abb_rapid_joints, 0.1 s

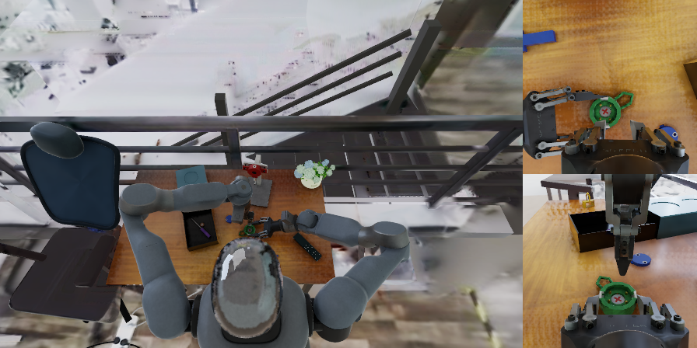R joints 6 44 -77 92 54 7 -24, 415 31 12, 8 86 -50, 99 -10 -1, 52. L joints -37 -63 84 -98 9 -27 65, 424 55 61, 0 -1 -100, 16 99 -1, 35. Camera -94 -32 1268, 55 1 -84, -1 -100 -1
T_ROB_R: MoveAbsJ [5.6,43.7,-76.9,92.0,53.6,7.3,-23.9], vmax, fine, tool0;
T_ROB_R: g_MoveTo 51.8;
T_ROB_L: MoveAbsJ [-37.2,-62.6,84.1,-98.5,9.1,-26.5,65.3], vmax, fine, tool0;
T_ROB_L: g_MoveTo 35.1;

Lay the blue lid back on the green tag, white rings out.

T_ROB_R: g_MoveTo 10.5;
T_ROB_L: MoveAbsJ [-38.5,-59.5,84.2,-97.1,8.1,-29.0,65.7], vmax, fine, tool0;
T_ROB_L: g_MoveTo 45.5;
